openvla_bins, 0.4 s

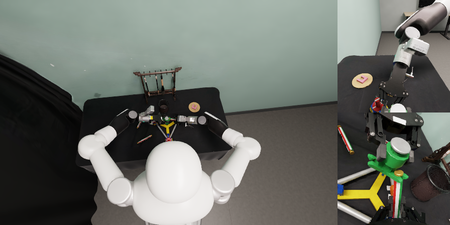R 35 55 1276, -85 -1 53, 7 -99 9, 14. L -18 50 1198, 93 7 36, 10 89 -44, 34. Camera 1267, -2 -44 -90

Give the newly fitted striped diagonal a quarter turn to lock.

128 129 128 128 129 130 172 128 128 128 128 128 128 170
